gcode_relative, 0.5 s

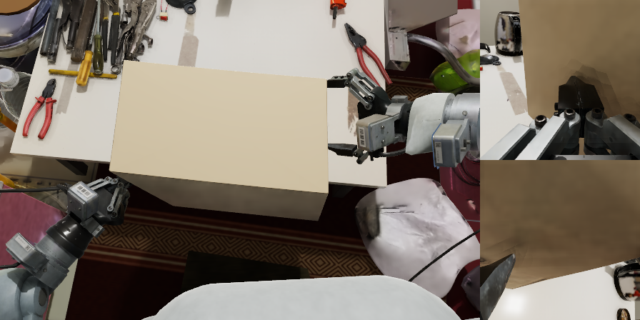R 380 -116 266, 34 74 -58, 74 17 66, 101. L 338 186 199, 76 -64 -12, -63 -77 11, 0. Camera 104 25 901, 31 -2 -95, -5 -100 0

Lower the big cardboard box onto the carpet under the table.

T1 G91 G1 X-37.1 Y-3.4 Z-8.6 A0.1 B0.2 C2.9 S101.4
T2 G91 G1 X-48.9 Y-5.4 Z-8.8 A-0.1 B0.3 C0.4 S0.0
